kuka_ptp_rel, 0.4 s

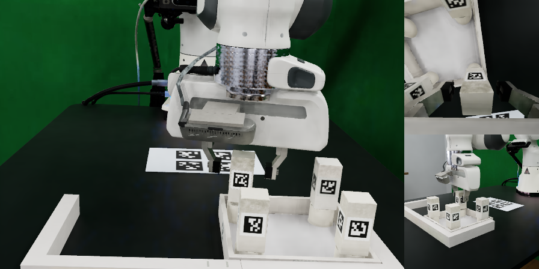R joints -8 25 8 -129 -7 154 -115, 535 5 84, 0 0 -100, -25 -97 0, 58. Camera 1087 -109 289, -95 10 -28, 9 99 5

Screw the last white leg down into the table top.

PTP_REL {A1 -0.32, A2 0.08, A3 0.33, A4 0.07, A5 -0.20, A6 -0.08, A7 -0.48}
GRIP(55.4)
